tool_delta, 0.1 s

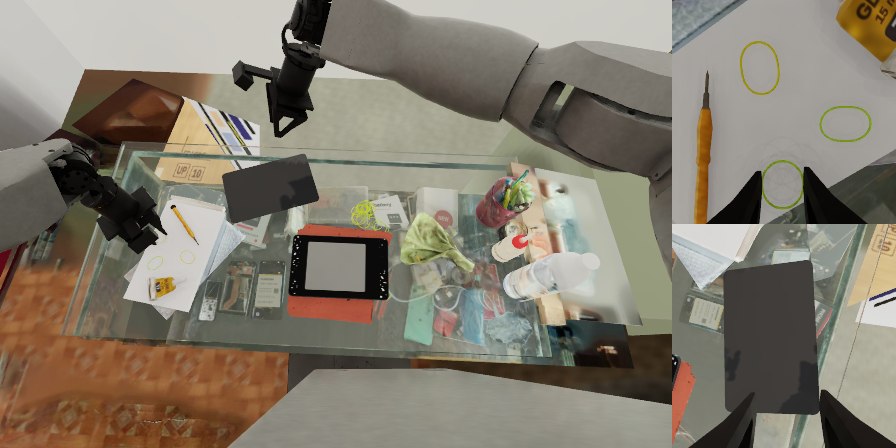R -117 556 426, -42 86 -29, -25 19 95, 39. L -371 654 224, 21 96 -20, -72 2 -69, 25. Base. Head 0 69. Camera 702, 0 93 36, 100 0 0

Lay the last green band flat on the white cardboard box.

R500500500500500500501 L498501507500500500497 B500500500
